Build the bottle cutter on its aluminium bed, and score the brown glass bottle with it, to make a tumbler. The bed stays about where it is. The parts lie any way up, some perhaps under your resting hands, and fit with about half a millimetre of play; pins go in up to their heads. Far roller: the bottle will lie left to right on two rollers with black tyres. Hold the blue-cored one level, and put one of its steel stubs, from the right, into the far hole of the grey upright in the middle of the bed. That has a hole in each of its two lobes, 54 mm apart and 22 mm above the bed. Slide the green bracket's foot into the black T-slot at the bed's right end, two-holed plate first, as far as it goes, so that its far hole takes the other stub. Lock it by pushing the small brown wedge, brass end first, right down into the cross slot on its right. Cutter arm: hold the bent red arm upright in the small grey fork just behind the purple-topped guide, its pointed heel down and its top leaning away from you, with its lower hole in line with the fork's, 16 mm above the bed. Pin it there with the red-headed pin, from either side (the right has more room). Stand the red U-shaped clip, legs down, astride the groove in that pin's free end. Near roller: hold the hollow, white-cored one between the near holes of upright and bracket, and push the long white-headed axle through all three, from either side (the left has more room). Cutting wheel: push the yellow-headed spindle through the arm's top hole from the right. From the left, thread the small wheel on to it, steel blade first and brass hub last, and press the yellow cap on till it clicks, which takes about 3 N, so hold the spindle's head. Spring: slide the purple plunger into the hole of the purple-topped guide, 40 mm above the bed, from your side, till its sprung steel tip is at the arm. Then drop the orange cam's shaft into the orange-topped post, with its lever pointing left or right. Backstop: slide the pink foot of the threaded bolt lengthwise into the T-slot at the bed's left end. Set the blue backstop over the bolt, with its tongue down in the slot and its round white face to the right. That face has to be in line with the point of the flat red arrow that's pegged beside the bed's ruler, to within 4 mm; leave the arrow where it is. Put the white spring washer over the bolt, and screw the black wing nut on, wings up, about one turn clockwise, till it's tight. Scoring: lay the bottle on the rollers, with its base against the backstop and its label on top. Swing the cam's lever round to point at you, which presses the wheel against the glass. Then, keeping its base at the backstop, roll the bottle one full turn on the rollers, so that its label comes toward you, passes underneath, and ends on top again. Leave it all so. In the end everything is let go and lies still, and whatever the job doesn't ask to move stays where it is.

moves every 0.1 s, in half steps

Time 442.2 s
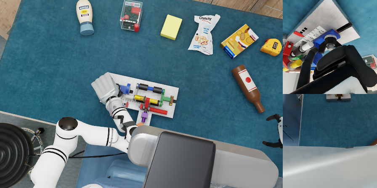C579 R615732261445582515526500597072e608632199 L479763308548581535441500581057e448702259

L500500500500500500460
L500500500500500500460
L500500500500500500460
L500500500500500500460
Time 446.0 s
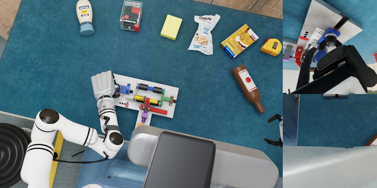C579 R617734263447583517531500595046e609634200 L478760308556581519467500594068e433695265

R511544553498536500485 L492412502500502498500
R516554564498550500500 L484396499500506498500
R508558566498558502500 L461394498502510500500
R508556566498560500500 L446404495500514500500
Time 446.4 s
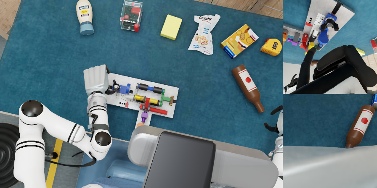C579 R623744274460585533563500578036e608644213 L473740308557581516473500596068e424684268

R509556570498560500500 L422446507500514500500
R512556575498560498500 L412482521500518500500
R513556571500548498500 L387510516498520502500
R510556567500538500500 L372512511500520502500
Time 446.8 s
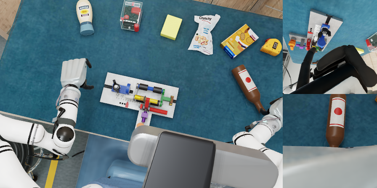C579 R628755287476587543588500548036e599658231 L454736311559581509486499599068e399668259

R508552539500520500500 L366506484498518502500
R499548523502506502500 L370490465498520502500
R498532502 L385482451498520502500
R500512498 L393482447499520506500
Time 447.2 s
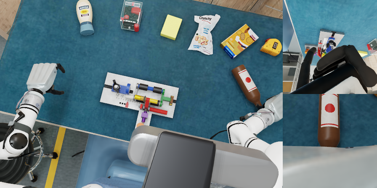C579 R628762291478587545590500543036e595666235 L430733305560580501499499600068e381648234

L398490465499516506500
L398498481499514506500
L416502489499510504500
L431504492499508506500
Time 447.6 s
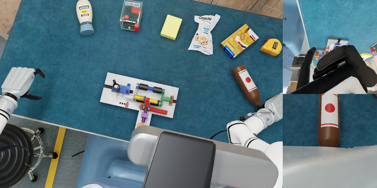C579 R628762291478587545590500543036e595666235 L412733300559581496507500600069e378643217

L467500497501504504500
L486500501
hold
L501498504
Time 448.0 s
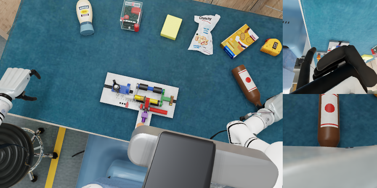C579 R628762292478587545590500543036e595666235 L409733300557582495508500600069e378644213

L501498504
L501498504
L501498504
L501498504
L501498504
L501498504
L501498504
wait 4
R500514502
R500528502
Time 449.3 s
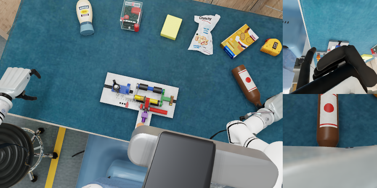C579 R628763292479587546590499543036e595668235 L409733300557582495508500600069e377644213

R498524498
R498520498
R500518502
R500522500
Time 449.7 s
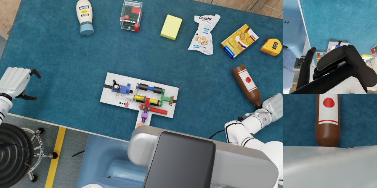C579 R628768292479587545590500543036e593672235 L409733300557582495508500600069e377644213

R500516498
R500514498
R500514500
R498518498
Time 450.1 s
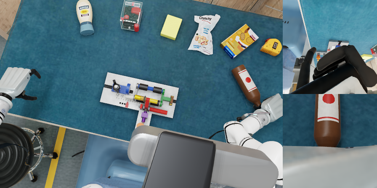C579 R628770292479587545590500543036e593674235 L409733300557582495508500600069e377644213

R500518498
R500512498
R500504500500500500464
R500500500500500500464
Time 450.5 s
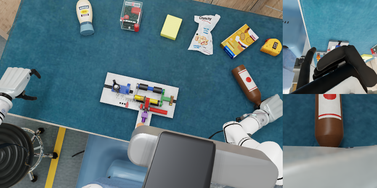C579 R628772292479587545590500543024e592676235 L409733300557582495508500600069e377644213

R500500500500500500481
R500500500500500500480
R500500500500500500480
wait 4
R498474500
R498446500
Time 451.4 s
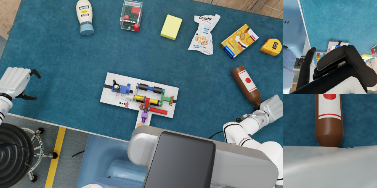C579 R627770291478587544590501543024e593673235 L409733300557582495508500600069e377644213

R493410506502494500490
R488388509502486500490
R459396511502480500490
R437406513502476498490
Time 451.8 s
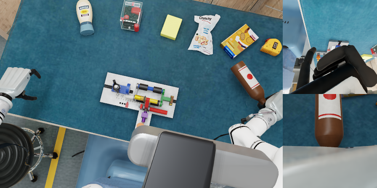C579 R622752292474587542585501552024e597657234 L409733300557582495508500600069e377644213

R423444513500476500490
R427468512502478500490
R426482508502478500490
R424488510502478502490
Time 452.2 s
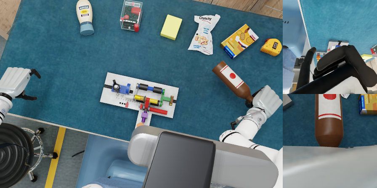C579 R607746293467587537576501565024e595651235 L409733300557582495508500600069e377644213

R427492512500478502490
R424496510500476500490
R422496511500476500490
R424498508500476500490
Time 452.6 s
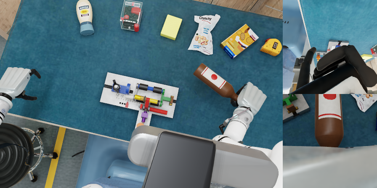C579 R592746295461587531565502576024e592651238 L409733300557582495508500600069e377644213

R424496508500476500490
R422496509500476500490
R422498509500476500490
R424498510500476502490
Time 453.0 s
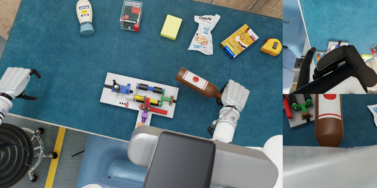C579 R577746296457587524551502586024e589652241 L409733300557582495508500600069e377644213

R422498511500476502490
R422496509500478500490
R420496507500478500490
R420496509502480502490
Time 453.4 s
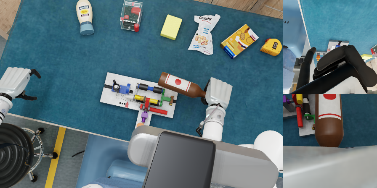C579 R563746297454587516538503593024e584653244 L409733300557582495508500600069e377644213

R422498511500480502490
R420498509500480502490
R426496510502486502490
R439498509502490500490
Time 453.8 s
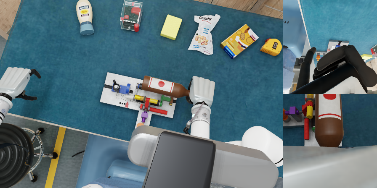C579 R548746298452587511527503596024e578655247 L409733300557582495508500600069e377644213

R451498509500492500490
R460498506500494502490
R473498506
R480504504502498500490
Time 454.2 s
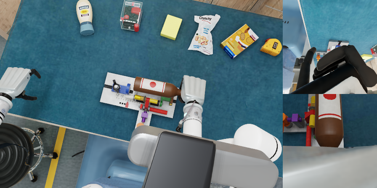C579 R542747299451587509524503597024e574656249 L409733300557582495508500600069e377644213

R487508505
R486510503
R489510504500498500490
R491506504
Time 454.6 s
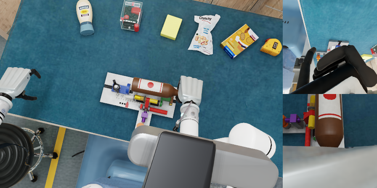C579 R540749299451587509523503597024e572658250 L409733300557582495508500600069e377644213

R493506504
R494506501
R496504501
R496504501
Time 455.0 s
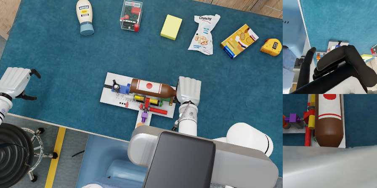C579 R539751299451587508522503597024e572660250 L409733300557582495508500600069e377644213

hold
hold
R500496502
R500496502
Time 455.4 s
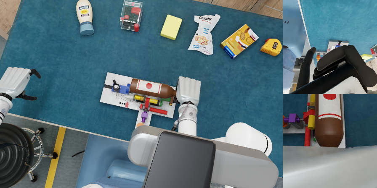C579 R539751299451587508523503597024e571661250 L409733300557582495508500600069e377644213

hold
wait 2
R498508500504502501490
R498518498507504503490
R496526493506504501490
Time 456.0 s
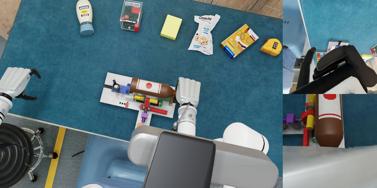C579 R538753299450586512524500597024e571664250 L409733300557582495508500600069e377644213

R498526492508504500490
R496524493
R496522493
R497516495
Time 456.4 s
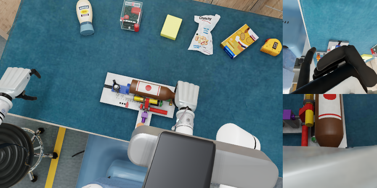C579 R538757297451585516526497597024e569671250 L409733300557582495508500600069e377644213

R497510497
R497512495
R496512493
R496512493
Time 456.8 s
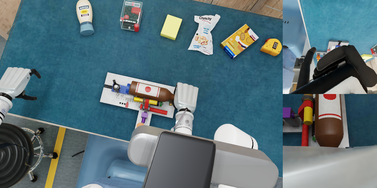C579 R537759296451586516526497597024e568673249 L409733300557582495508500600069e377644213

R495508497
R495508497
R498504498
hold
